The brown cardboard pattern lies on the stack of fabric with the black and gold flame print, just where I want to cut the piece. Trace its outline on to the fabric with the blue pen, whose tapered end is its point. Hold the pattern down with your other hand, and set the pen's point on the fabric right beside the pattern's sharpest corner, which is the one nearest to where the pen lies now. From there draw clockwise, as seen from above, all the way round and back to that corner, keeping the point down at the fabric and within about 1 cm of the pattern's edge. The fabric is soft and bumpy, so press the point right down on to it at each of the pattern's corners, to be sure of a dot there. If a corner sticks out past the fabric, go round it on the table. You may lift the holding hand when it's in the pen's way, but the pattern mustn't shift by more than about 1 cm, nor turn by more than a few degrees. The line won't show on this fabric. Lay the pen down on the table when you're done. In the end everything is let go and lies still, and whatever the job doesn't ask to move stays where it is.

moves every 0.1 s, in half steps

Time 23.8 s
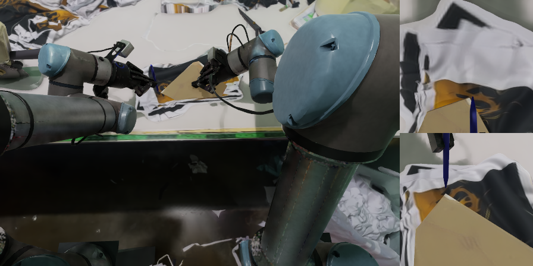C566 R500679381430571507504493600000 L467667374561572533453499588007

R500508500 L500506500
R500506500 L500506500
R500506500 L501506498
R500506500 L501504498
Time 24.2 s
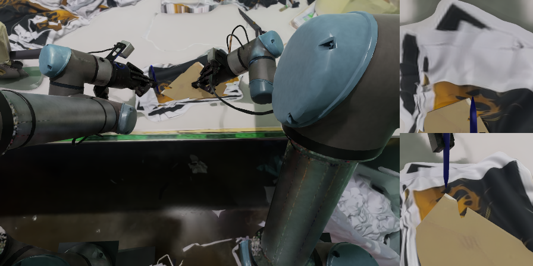C566 R500679381430571507504493600000 L467667374561572533453499588007

R500506500
R501506498
R500500500 L500500500
hold
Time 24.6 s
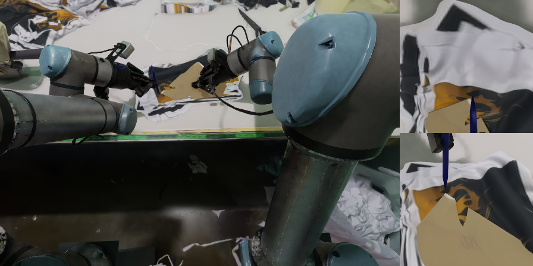C566 R500680381430571508504493600000 L467667374561572533453499588007

R500498500
R500496500
R500494500
R502492501
R502490501
R501492503
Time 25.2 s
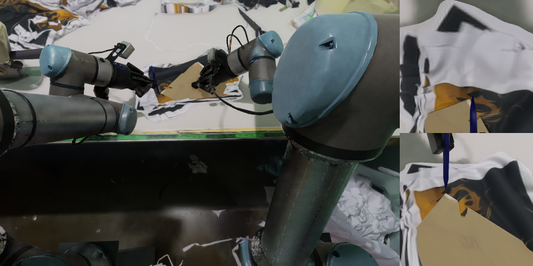C566 R500679380430571507504494600000 L467668374561572533453500588007

R501492503
R501494503
R501494503
R501496503
R501496503
hold
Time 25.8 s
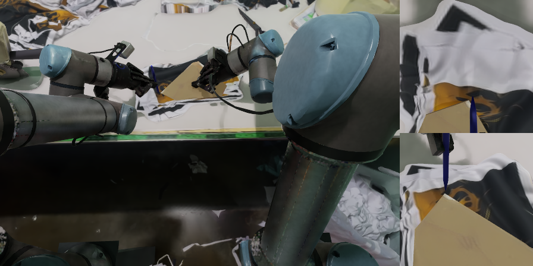C566 R500679381430572507504493600000 L467668374561572533453499588007

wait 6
R500502500 L500502500
R500504500 L500504500
R500506500 L501506498
R500508500 L501508498
R500510500 L501512498
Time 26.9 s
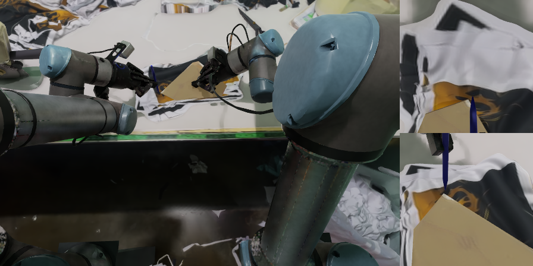C566 R500679381431572507504493600000 L467667374561572533453499588007

R500510500 L501512498
R501508498 L501510498
R501506498 L501508498
R501504498 L501508498
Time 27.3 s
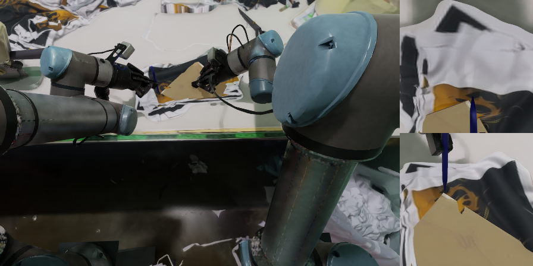C566 R500679381431572508504493600000 L467668374561572533453499588007

L501506498
L501506498
hold
hold
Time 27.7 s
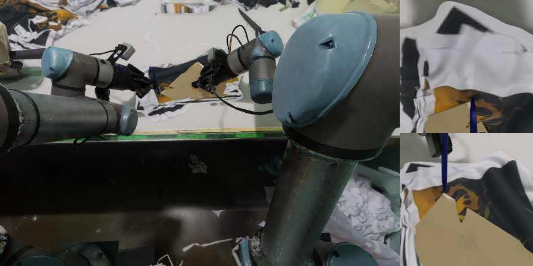C566 R500680381430572508504493600000 L468669374561572533453499588007

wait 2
L499500502
L499502502
L499504502
L499506502
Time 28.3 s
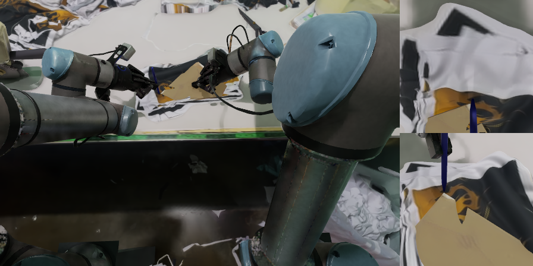C566 R500680381430571507504493600000 L468670374561572533453500588007

L499506502
L499506502
L500504500
L500504500
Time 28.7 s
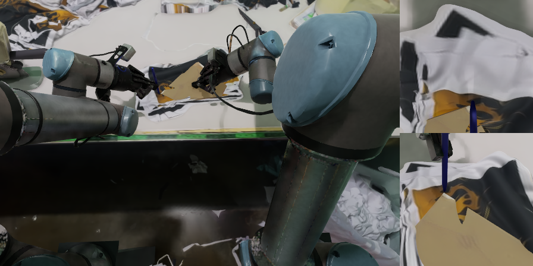C566 R500680381430571507504493600000 L468670374561572533453499588007

L500500500
hold
L500498500
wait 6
L501494503
L502490508
L509490517
